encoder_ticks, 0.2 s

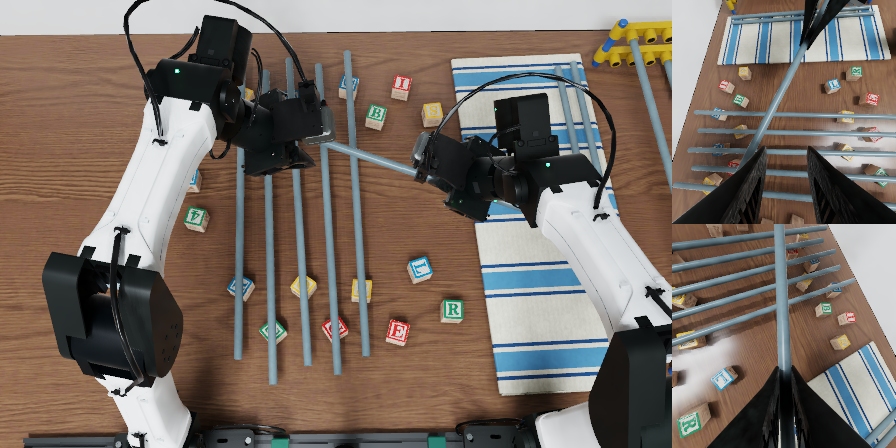R joints 9 94 67 -34 -25 -58, 376 -121 156, 37 48 -80, 91 -35 22, 12. L joints -13 111 102 -65 35 71, 397 70 212, 11 -61 -79, -99 -7 -8, 39. Camera 17 31 925, 35 0 -94, -1 -100 0
2156,3115,2807,1659,1759,1391,12,1903,3312,3213,1307,2446,2854,39

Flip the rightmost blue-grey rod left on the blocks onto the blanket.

2088,3072,2756,1668,1773,1475,0,1888,3202,3082,1404,2406,2646,40
